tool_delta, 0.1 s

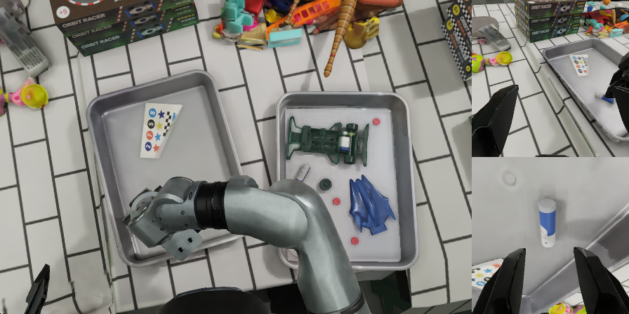R -143 731 57, -19 96 21, -73 0 -69, 37. L -301 602 -37, 25 25 93, 97 -7 -24, 82. Camera 779, 0 98 18, 100 0 0

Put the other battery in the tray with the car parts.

R500499503500500499501 L500500500
